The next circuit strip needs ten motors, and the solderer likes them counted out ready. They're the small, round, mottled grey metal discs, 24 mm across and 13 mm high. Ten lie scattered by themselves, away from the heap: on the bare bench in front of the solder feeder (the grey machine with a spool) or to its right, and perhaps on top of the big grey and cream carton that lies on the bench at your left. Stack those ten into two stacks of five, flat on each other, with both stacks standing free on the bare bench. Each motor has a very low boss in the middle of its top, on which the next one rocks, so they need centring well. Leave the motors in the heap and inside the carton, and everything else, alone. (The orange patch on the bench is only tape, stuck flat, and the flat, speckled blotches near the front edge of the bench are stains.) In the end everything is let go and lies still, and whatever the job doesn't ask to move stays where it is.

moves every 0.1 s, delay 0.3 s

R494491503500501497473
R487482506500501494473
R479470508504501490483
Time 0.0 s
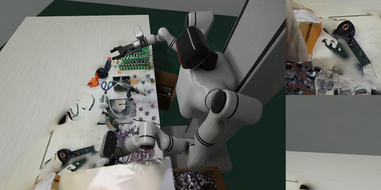C553 R449668455407525474473500596064e566661449 L456703310445583505508499600065e547661304

R474465511504503487500e457474557
R479473501506502488500e458475543
R489488491506501488500
R507503484504502487500
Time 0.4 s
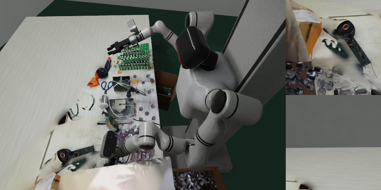C553 R441657457412541478479506598038e556656461 L456703310445583505508499600065e547661304

R521510484503503487500
R528514485503502486500
R529512487503503485500
R530510488503503485500
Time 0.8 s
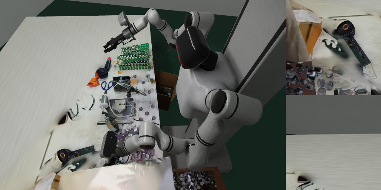C553 R444659452419557483483506598038e545650469 L456703310445583505508499600065e547661304

R531509488503503485500
R532509489502503484500
R531508488502502484500
R531507489503502484500
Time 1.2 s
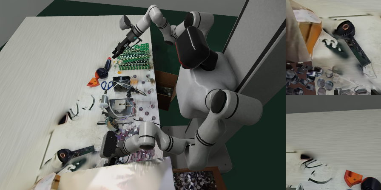C553 R457664446434574488491507599038e537645471 L456703310445583505508499600065e547661304

R532507489503502485500e478475508
R532507489502503485500e483475509
R533507492503503485500
R532506491502502486500
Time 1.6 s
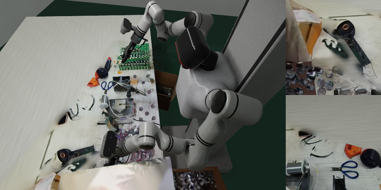C553 R471668441453588492498508600038e527638472 L456703310445583505508499600065e547661304

R532507490502502486500e489476507
R532507491502502486500
R532506491502501487500
R530506492501502489500e493487501
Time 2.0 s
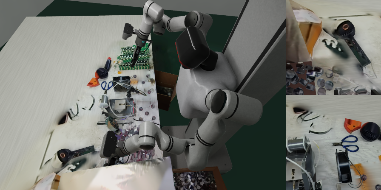C553 R485672437474596496505505600038e520630473 L456703310445583505508499600065e547661304

R524505493501501492500e496488503
R519504495501501494500
R511502497501500496500
R509502497501500497500e500487506
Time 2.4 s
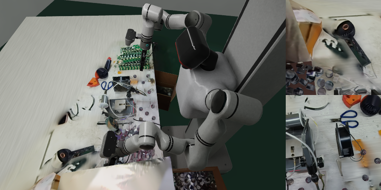C553 R498675433490599499508502600038e517624474 L456703310445583505508499600065e547661304

R511502496500501497500e501483509
R509501499500500498500
R507501499500500498500
R507502498e500485506
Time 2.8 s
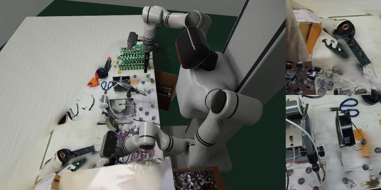C553 R503676431495600499510501600038e516621475 L456703310445583505508499600065e547661304

R508502498501500498500e501481507
R506500500501501498500
R505500498
R504501499e501486505
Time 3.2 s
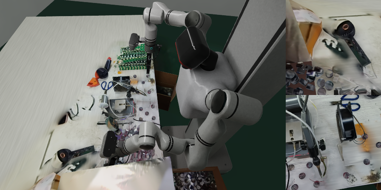C553 R506677431498600500510501600038e517616477 L456703310445583505508499600065e547661304

Re501486505
R499499502
hold
hold
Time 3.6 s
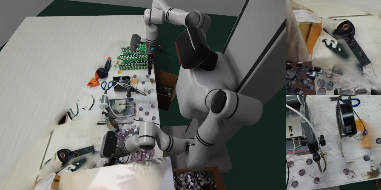C553 R508677430499600499511501599038e517613478 L456703310445583505508499600065e547661304

hold
hold
hold
hold
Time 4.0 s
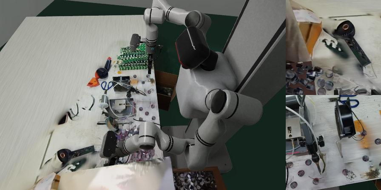C553 R507677430499600500511500599038e517612479 L456703310445583505508499600065e547661305

hold
R499505501 L505496506500500500473
R499510502 L510493512500500500473
R499515501500499499500 L516499520501497498483e505501501
R500518501500497499500e506506504 L521505523502493496500e506502503
R500519501499494500500e508507504 L522507522501492495500
R499519503500492500500 L522507523502491495500
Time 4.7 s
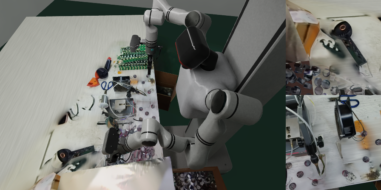C553 R507680431499600500509500600038e518613479 L460701316445584504505498600039e548662307

R501519502500491499500 L522506527503491495500e494497491
R501517501499490500500 L522507526502489495500e485493479
R502516502500490500500 L520506520500491495500
R503516501500490500500 L519505521501490494500
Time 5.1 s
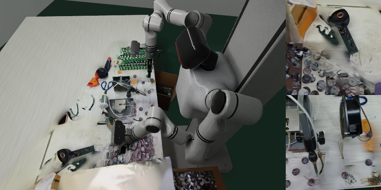C553 R507689432500600500495500600038e522617481 L471705328453588500488493599038e547662309

R502515500499490500500 L519506523502489494500
R502514501500490500500 L520506526503489494500
R502514501500490500500 L520506526503489493500
R503513500500490499500 L521506527503489493500
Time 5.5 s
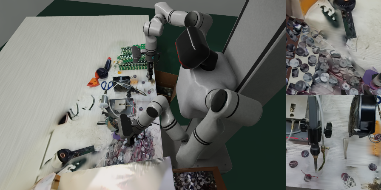C553 R508694432499600500480500598038e524620481 L478707335460592496472492596038e542660308

R503513501500491499500 L521506527503488493500e484494514
R502513501499490500500 L521506527503488493500
R503514502499490500500 L520506526503490494500
R503514502500490500500 L521506527503489493500
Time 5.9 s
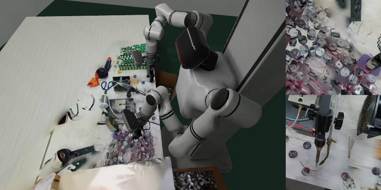C553 R509700433500600500463500593038e527623482 L488711347472596494450491586038e536658315

R503514501500490500500 L522506526503489493500e480488508
R503513500500490500500 L521505526503490494500
R503514501500490500500 L519506524503490494500
R503514501500490500500 L521506526503490494500
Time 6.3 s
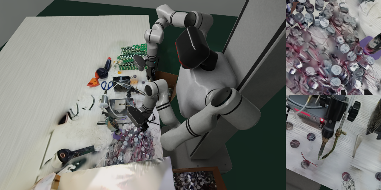C553 R510705434500600500450500587038e529624483 L496713357482598495436492576038e530655318

R503515501500491500500 L522506527503491494500e484487509
R503516501500490500500 L521507526503492495500
R502510501500494500500 L510504514501496497500
R502509500499496500500 L510503513501497497500e491492506
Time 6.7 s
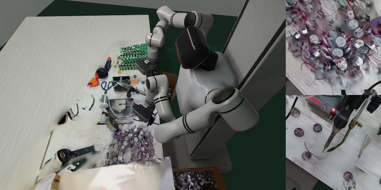C553 R511711435500600500437500578038e531626483 L505716367492600497423496564038e524651322

R502511500499494500500 L512504516501494497500e490490506
R503511501500494499500 L511504515501496498500
R501507500500497500500 L507502509
R500506500500498500500e505508498 L507503507501499499500
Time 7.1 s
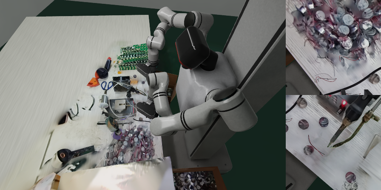C553 R512715435500600499430500571038e532627483 L510718374497600498418498557038e521648325

R501507500 L507505507501498499500e492491502
R502507500500499500500 L507504508e490490503
R502505500 L502503505500499499500
R501504500 L502503504
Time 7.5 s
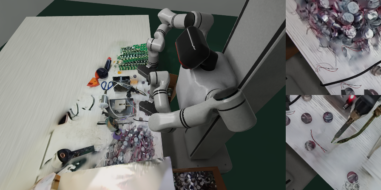C553 R512718435500600500427500568038e533629483 L514720377498600500416499554038e519646326

R500504500500499500500 L503502504
R501504499 L504501505501499500500e490488502
R501504499500499500500 L503502504e487485501
R501504500 L500501503500500500500
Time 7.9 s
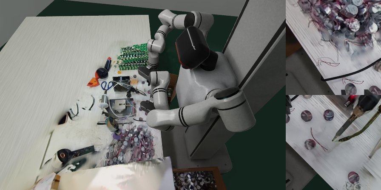C553 R512720435500600500425500567038e534630483 L514721379499600500415500553038e517643327

R500503500
hold
Le495493501
Le495493501
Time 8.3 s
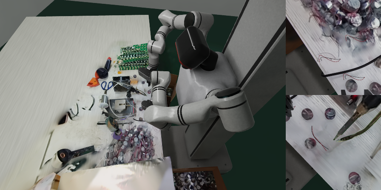C553 R512721435500600500425500566038e535631482 L515721380500600500414500551038e514640328

L498500499
hold
hold
hold
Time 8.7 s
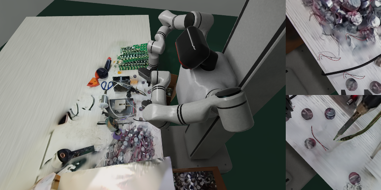C553 R512721435500600500425500566038e535631482 L515721381500600500414500552038e514639328

R497506497 L500506498
R495511494 L498511497
R494510493 L498511497
R495508494 L499509498e493491500
R496507495 L500508499e491488501
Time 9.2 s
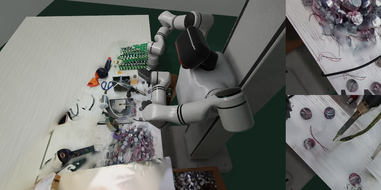C553 R512724435500600500425500566038e534632481 L515724380500600500414500552038e513639328

R497506495 L497505499
R497505496 L498504499
R497504497 L499504499
R498504498 L500504499e495492502
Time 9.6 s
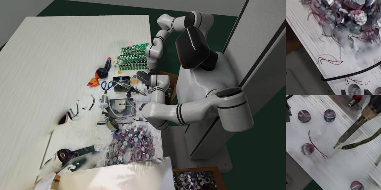C553 R510727433500600500425500566038e533635479 L515727379500600500414500551038e512637327

R499504499 L500505500e494490503
R499505500 L498504500
R500503500 L499503500
R500501499500500500462 L500501500500500500462
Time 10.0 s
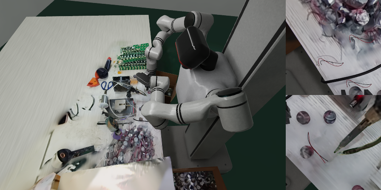C553 R509729432500600500425500566038e533636478 L515729379500600500414500551038e511636328

R500500499500499500462 L501500500500500500462e497495502
R500500500500500500475 L501500500500500500476e497496502
R500500500500500500478 L501500500500500500478
R500500500500500500478 L501500500500500500478
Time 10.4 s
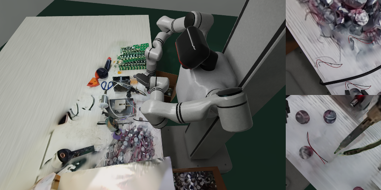C553 R509729432500600500424500565023e533636478 L515729379499600500414500551023e510635328

R500500500500500500478 L501500500500500500478
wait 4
R499491502 L500495501
R498482503 L501489502
R492483514 L495487505
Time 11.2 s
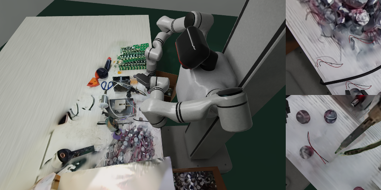C553 R510729432500600500424500566023e533635478 L515729379499600500414499551023e510634328

R488490524 L491488507
R486495531 L485494509e494485511
R487496531 L483499510e496486513
R492498520 L487499507
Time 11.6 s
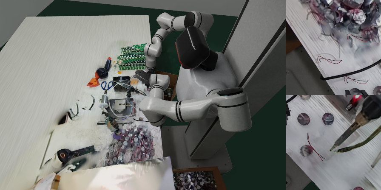C553 R507724436500600499424500565023e533631481 L514725381500600500414500551023e509632330

R493498516 L492497507
R493498515 L492496508
R492498518 L491496507
R495499513 L494497506e497489507
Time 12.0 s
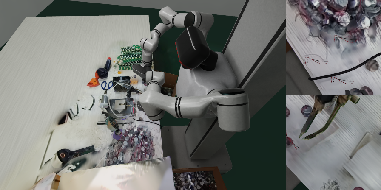C553 R503723445500600499424500565023e534626485 L509725384500600500414500551023e508628333

R496502510 L496500505e498490507
R497504507 L494501503
R497504506 L495502501
R498503505 L498503502
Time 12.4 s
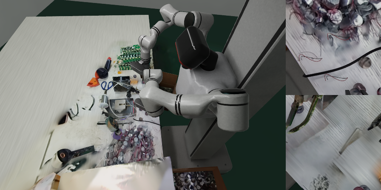C553 R500723451500600500424500565023e535624486 L506724386500600500414500551023e508626336

R499503504 L498503502
R499503503 L499502502e499493505
R498503503 L498502502e498492505
R499503503 L495501502
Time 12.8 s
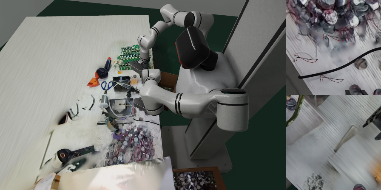C553 R499724453500600500424500565023e536624486 L505725387499600500414500551023e508625337

R500502502 L496500500
hold
hold
hold
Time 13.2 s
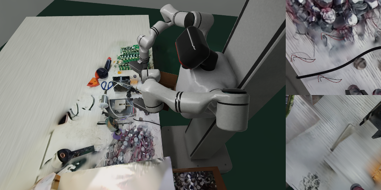C553 R499725454500600500424500566023e536625486 L504726387500600500414500551023e508624338

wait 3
R500501499 L499501500
R500502498 L499502500
R499502499 L499502501
hold
hold
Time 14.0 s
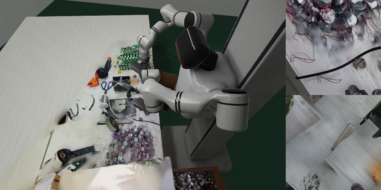C553 R499726454500600500424500565023e536625486 L504726387499600500414499551023e508624338

hold
hold
hold
hold
hold
L501500500
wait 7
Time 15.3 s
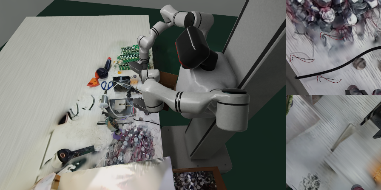C553 R499726454500600500424500566023e536625486 L504726387500600500414500551023e508624339

R500500500500500500515 L500500499500500500515
R500500500500500500515 L500500499500500500515
R500500500500500500512 L499500499500500500512
hold
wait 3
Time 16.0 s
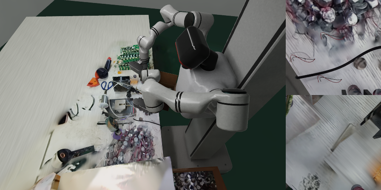C553 R499726454500600500424500566036e536625486 L505726387500600500414500551036e507624338

R500497500 L500491500
R500495500 L500482500
R500491501 L497482503500502500500
R500489501 L494486505500504500500
R500488503 L494492505499510501500
R501488504 L495496504499516503500
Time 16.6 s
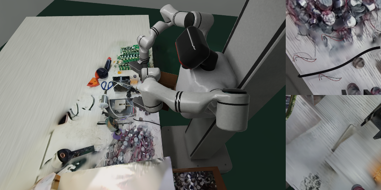C553 R499725453500600500424500565036e536624486 L504721387500600500415500553036e507621338

R504492509 L498499505499518503500
R507496512 L498499504499519503500e501491509
R508499514 L498499504499518503500e501491508
R507500513 L497498504499518502500
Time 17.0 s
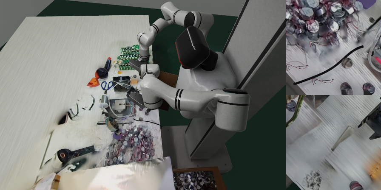C553 R499720454500600499424500565036e537621488 L502719389497600499428498569036e506619340

R508501514 L497499504499518502500
R508501513 L498499503499517503500
R508501514 L499499503499518503500
R508501513 L498499504499519503500
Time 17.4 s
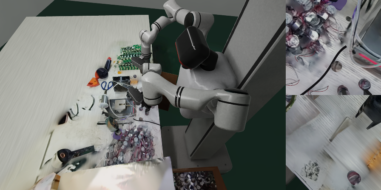C553 R502721460500600500424500565036e541619490 L500719390493600499449497586036e507617342

R508501514 L496499504499518503500
R508501514 L497499503499518503500
R508501514 L497499503499518503500
R508501514 L496499503499518503500
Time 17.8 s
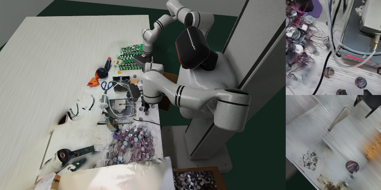C553 R505721464500600500424500565036e545617492 L499719391489599500474497597036e507616343

R505501509 L497499503499510502500
R504501508 L498499502499508501500
R503501508 L499499503499511501500
R504501509 L499500503500510501500
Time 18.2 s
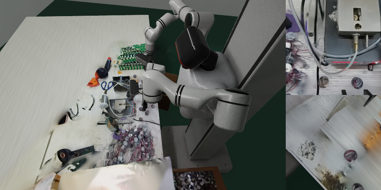C553 R508722469500600500424500565036e549616493 L498719392485599501497498600036e507615343

R503501506 L499500502500507501500
R503502504 L498501501500505501500
R502502504 L499502501500505501500
R502503504 L499503501499504501500
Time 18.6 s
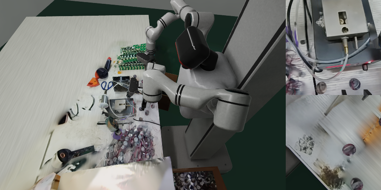C553 R509723471500600500424500565036e550615493 L497719393484599503510499599036e507614344

R503504504 L499503502499504501500
R503504503 L500503502500505500500
R502502501 L501502502
hold
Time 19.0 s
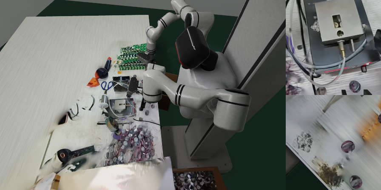C553 R510724473499600500424500565036e551615493 L496720393483598503516500599036e507615344

hold
hold
R498503497 L498507502
R496506494 L497513504
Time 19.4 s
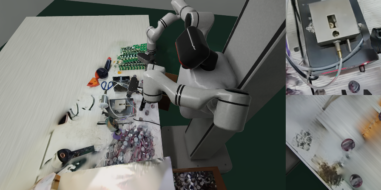C553 R510725473500600500424500565036e551616493 L496720393483598504519500598036e507616344

R495506494 L500513503
R496505495 L502511503
R497504497 L500509503
R498503497 L501508503
R498503498 L502507502
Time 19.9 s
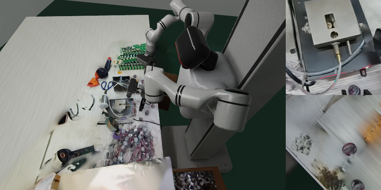C553 R509727471500600500424500566036e550618492 L495725395483598504519500598036e509618345

R498502498 L502505501
R498502499 L501505501
R499503499 L502505500
R499504499 L503506500
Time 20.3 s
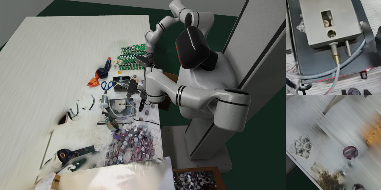C553 R508728470500600500424500566036e549620492 L494727395483598504519500598036e510620346

R499503499 L502505500
R498501499500500500464 L502502500500500500464
R499500500500500500464 L501501500500500500464
R500500500500500500477 L501500501500500500477
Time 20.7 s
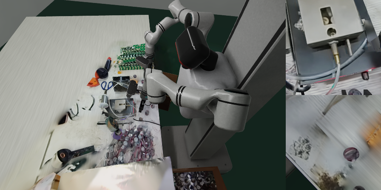C553 R508729470500600500424500566036e548621491 L494729395483598504519500598036e511621347

R500500500500500500477 L501500501500500500478
R500500500500500500477 L502500501500500500478
hold
hold
hold
